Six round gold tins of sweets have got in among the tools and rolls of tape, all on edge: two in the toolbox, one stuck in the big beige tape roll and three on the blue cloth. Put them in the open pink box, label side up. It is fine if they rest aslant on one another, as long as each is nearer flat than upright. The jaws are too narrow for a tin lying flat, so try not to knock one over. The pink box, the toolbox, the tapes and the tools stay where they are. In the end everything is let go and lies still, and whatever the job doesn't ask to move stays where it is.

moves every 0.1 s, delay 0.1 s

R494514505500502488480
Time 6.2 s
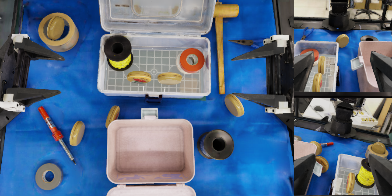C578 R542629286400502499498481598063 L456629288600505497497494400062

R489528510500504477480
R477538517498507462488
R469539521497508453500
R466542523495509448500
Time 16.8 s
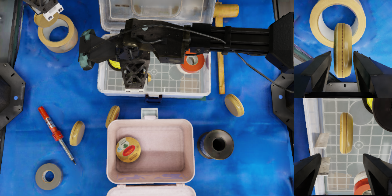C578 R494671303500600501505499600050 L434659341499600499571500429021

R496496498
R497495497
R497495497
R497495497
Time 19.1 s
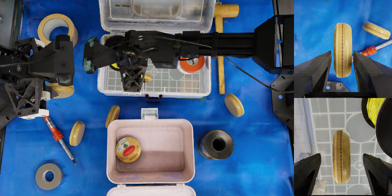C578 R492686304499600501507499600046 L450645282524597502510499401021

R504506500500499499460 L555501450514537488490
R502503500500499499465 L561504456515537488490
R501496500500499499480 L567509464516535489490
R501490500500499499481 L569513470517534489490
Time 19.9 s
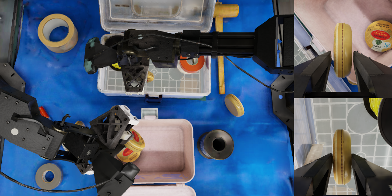C578 R495683303504600500509500600021 L492654255550587504435540435021

R495447494501530504490 L556549489514520492490
R495450492501527504490 L548556493512517492490
R496464494501516504490 L535552498508511494490
R496476497501506504490 L524546500504507496490
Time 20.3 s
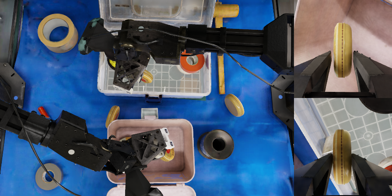C578 R494670301504600500541499591021 L510674251557582506426555462021

R497484500500502503490 L516530500501502497490
R497485501500501504490 L511521501
R497486501500501504490 L507509501
R497487502501501504490 L505501501
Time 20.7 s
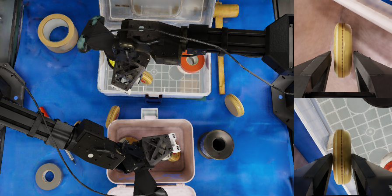C578 R494668300503600500544499590021 L514686251559581506425557467021

R498489502 L504497501
R498493501 L503496501
R498497501 L502497501499499499536
R499498501 L502497501499500499536
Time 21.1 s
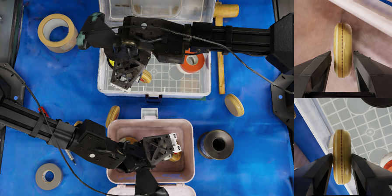C578 R493665300500600500545500590021 L515687251559580505425557466024

L500499500499500500528
L500498500500500500508
L500498500
hold
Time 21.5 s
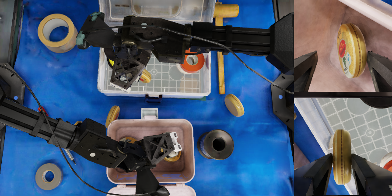C578 R493665300500600500545500590021 L516686251560580505426557465054

hold
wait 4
L495487499
L491473499
L479451501500502503500
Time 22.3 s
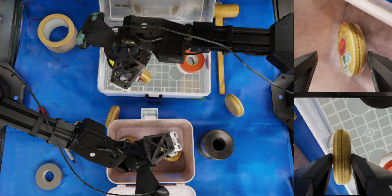C578 R493665300500600500545500589021 L515684252559580506425557466054

L468439502502504507500
L452441505504509513494
L442449507505513519494
L431463509505517523500
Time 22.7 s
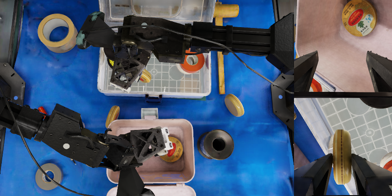C578 R493665300500600500545500589021 L504664254551586505417551476051

L425476512505518526500
L420493513504520527500
L418508514504521528500
L421525514503520525500
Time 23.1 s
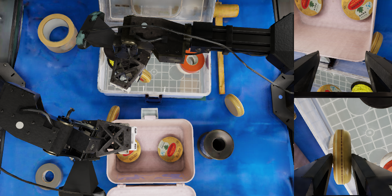C578 R493665300500600500545500589021 L478655257525597502403525503049

L423538514501519523500
L438542512500513517500
L450541511500508512500
L471528507501503507500
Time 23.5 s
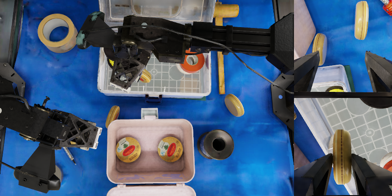C578 R493665300500600500545500589021 L455664262504600500403504524049

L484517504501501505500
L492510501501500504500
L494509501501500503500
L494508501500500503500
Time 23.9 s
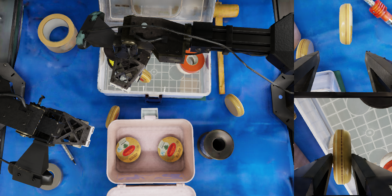C578 R493665300500600500545500589021 L451668263502600500403501526049

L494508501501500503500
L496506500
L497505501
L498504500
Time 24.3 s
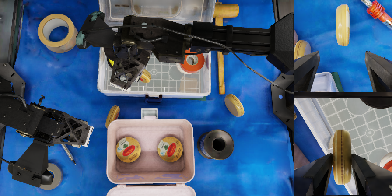C578 R493665300500600500545500589021 L450669263500600500403500525049

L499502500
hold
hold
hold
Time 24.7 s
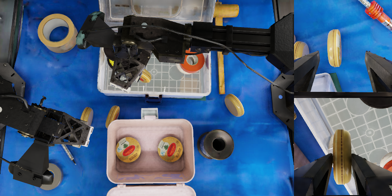C578 R493665300500600500545500589021 L449670263499600501403499526049

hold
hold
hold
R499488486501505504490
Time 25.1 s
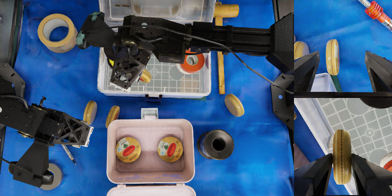C578 R493665300500600500545500589021 L449670263499600501403499526049

R497476472502510509490
R496468456503517518490
R497469446503522524490
R499476445502525528490
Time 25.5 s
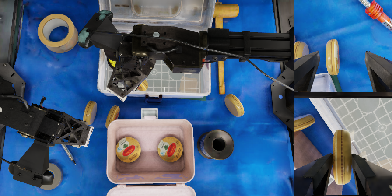C578 R491656291485599504561506579021 L449670263499600501403499526049

R500484447500526529490
R501496451497525528490
R502504454496523526490
R501515458495521523490
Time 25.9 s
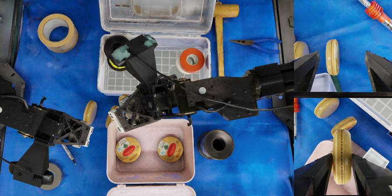C578 R490649273454588513579534552021 L449670263499600501403499526049

R500524460494519521490
R499535464491518517490
R499544467490517514490
R499561474490515508490 L511497513498500501500
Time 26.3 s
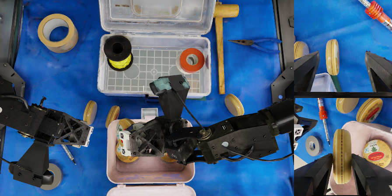C578 R489653259436575518577561519021 L449670263499600501403499526049

R500573479490514503490 L522492526497500501500
R501570488494509500490 L529487543490497502500
R502563493499503498490 L528486552484495503500
R503551498502499497490 L519504539482494503500
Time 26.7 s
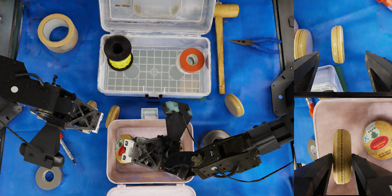C578 R487671253433572519573569495021 L455668273496600494404497527049

R505542499503498497490 L509523522483494503500
R505530500504498497490 L503540501488497501500
R506521500504498497490 L499550492492499501500
R506517501503498496490 L497544489495500501500
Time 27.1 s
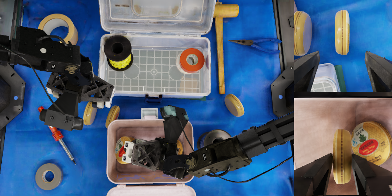C578 R486679252433572519572569494021 L459677280493597476402498521049

R506516500503498496490 L497534490
R506516501503498496536 L498518493
R506516501504498497536 L499507496
R504512501503498497529 L499502498
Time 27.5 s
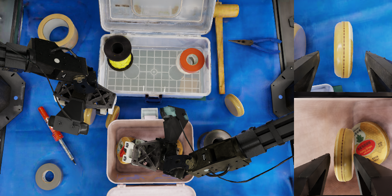C578 R487681252434572519573568495037 L459687278492596473402498520049

R503508500502499498509 L498500499
R502504500
R501502500
hold
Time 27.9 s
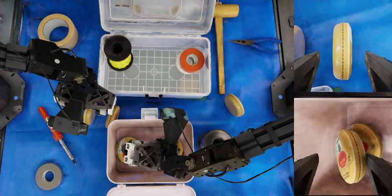C578 R488683252435573519574567497055 L458688278492596473402498521049

hold
hold
L500499499500500499485
L500500499500500499485
L501500500500500499460
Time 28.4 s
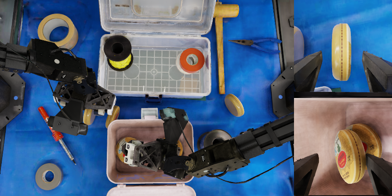C578 R488683252435573520575567498055 L458688278492596473402498521039

L501500500500499500465
L501494501500499500480
L501488501500500500481
L502475500501499499481
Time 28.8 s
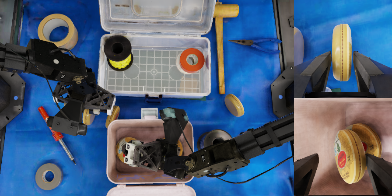C578 R488683252435573520575567498055 L458687277492596473402498521021

L504464500501498499481
L507459499501486499490
L509458498501474499490
L511460497500471498490
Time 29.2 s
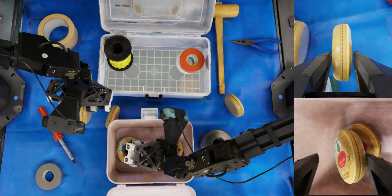C578 R488683252435573520575567498055 L458676277494596473401497510021

L513462496500473498490
L510475498500483498490
L507487499500493498490
L506495500
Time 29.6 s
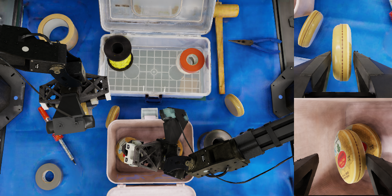C578 R488683252435573520575567498055 L460666276502596473402497482021

L506496500
L505496500
L505496500
L504497500
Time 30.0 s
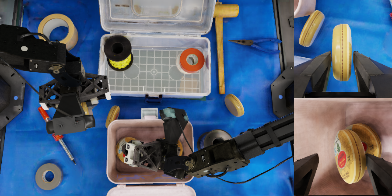C578 R488683252435573520575567498055 L461666276503596473402498481021

L503499500
L502499500
hold
hold
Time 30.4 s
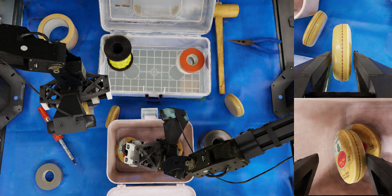C578 R488683252435573520575567498055 L461665276504596473402498481021

hold
R502487500
R504475501
R508455509499500498500 L508486498501491500490
R510441515498499497500 L515472497502482501490
R530443522498497490493 L524464493502471500490
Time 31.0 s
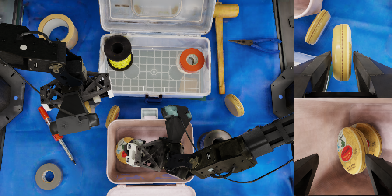C578 R490675253437575519577564501055 L463663276505596474404498473021

R549451526499495484493 L529463490502463499490
R565465526499491478500 L533472488502458498490
R573479525499489473500 L533482487501457498490
R577493526498486471500 L534492487499457496490
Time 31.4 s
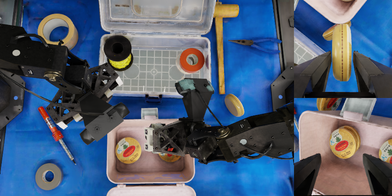C578 R507659261451586514587547511049 L473651273516597482428499430021

R578504527498485470500 L535498487498457494490
R577514528496484472500 L534503487497457492490
R577521528496483473500 L533505487496457492490
R576529528495485478500 L532506487494458490490
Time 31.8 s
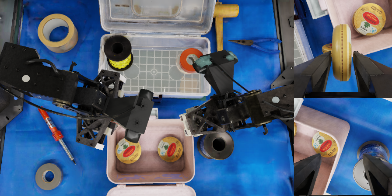C578 R534659270481598505593517532049 L485651268529595492479498402021

R575533529496487482500 L531507488493459489490
R564532524497491488500 L530508489492460488490
R554529521498495493500 L530508488491462487490
R532520512499499497500 L529509487490463486490
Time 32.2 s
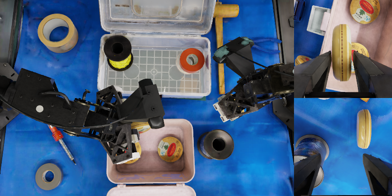C578 R557668279498600500588502548049 L495655264541591502535486407021

R516513505 L529509487489464485490
R507508501 L528511486488466484490
R505507500500501497500 L528512486488468484490
R504506500 L527516485488470483490
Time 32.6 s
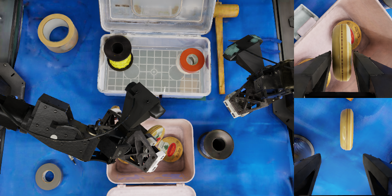C578 R562671281498600500587502549049 L504660259552584511571464439021

R504506500500501497500 L526519484487472483490
R503505500 L523526485488475483490
R502503500 L520532488488477484490
R501502500 L514535492493486488490
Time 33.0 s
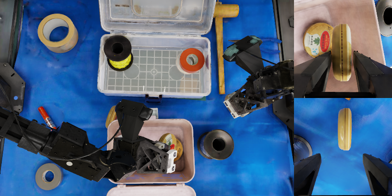C578 R563672281499600500587501549049 L512669254562576519578441480021

L509537495497493493490
L503532499501499497490
L500526501503501499490
L498514502503502500490
